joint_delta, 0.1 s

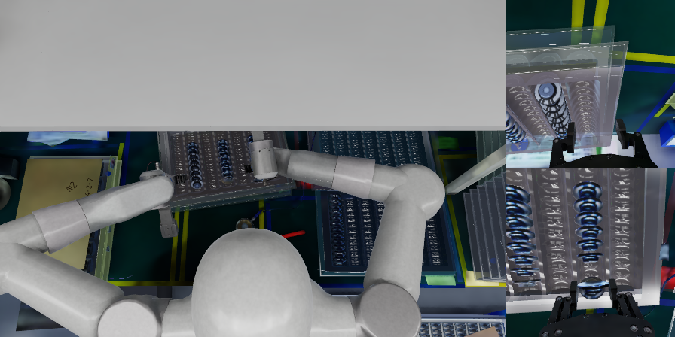R joints 78 21 -94 -94 148 22 -75, 428 -8 112, 25 4 -97, 15 -99 0, 39. L joints -103 63 126 -121 40 -10 -57, 395 255 125, 40 5 -91, -13 99 0, 52. Camera 36 4 1222, 33 0 -94, -1 -100 -1

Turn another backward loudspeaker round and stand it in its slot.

R492497512515503515499485 L500500500500500500500501
